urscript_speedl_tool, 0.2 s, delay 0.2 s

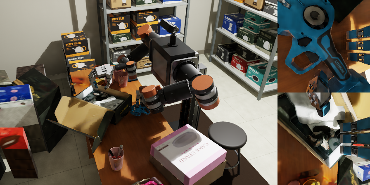R -288 1106 1687, 2 100 7, 96 0 -27, 45, tips -100 -62 138, -105 -120 139, -79 -136 136, -53 -153 133. L 70 1262 1651, 3 98 -20, -58 18 80, 78, tips -102 54 141, -121 150 144, -91 162 142, -62 176 139. Camera 1305, 0 56 83, 100 0 0

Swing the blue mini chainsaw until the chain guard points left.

speedl(in_tool([0.000, 0.000, 0.000, 0.00, 0.00, 0.00]), a=5) # right
rq_move(167) # right
set_thumb([0.000, 0.000, 0.000]) # right
set_index([0.000, 0.000, 0.000]) # right
set_middle([0.000, 0.000, 0.000]) # right
set_ring([0.000, 0.000, 0.000]) # right
speedl(in_tool([-0.003, 0.002, 0.012, -0.02, 0.02, 0.00]), a=5) # left
rq_move(111) # left
set_thumb([0.000, 0.000, 0.000]) # left
set_index([0.000, 0.000, 0.000]) # left
set_middle([0.000, 0.000, 0.000]) # left
set_ring([0.000, 0.000, 0.000]) # left
